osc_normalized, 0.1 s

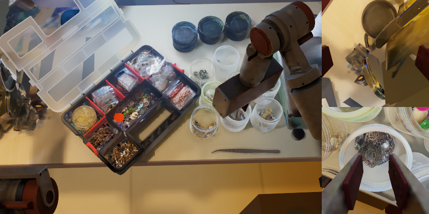R 476 -201 73, -2 -1 -100, 52 -85 0, 26. L 473 414 116, -1 0 -100, 68 73 -1, 84. Camera 63 5 986, 42 -1 -91, -3 -100 0

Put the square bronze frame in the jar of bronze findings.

[-0.035, -0.001, 0.101, 0.000, 0.000, 0.000, 0.37, 0.000, 0.000, 0.000, 0.000, 0.000, 0.000, -1.00]
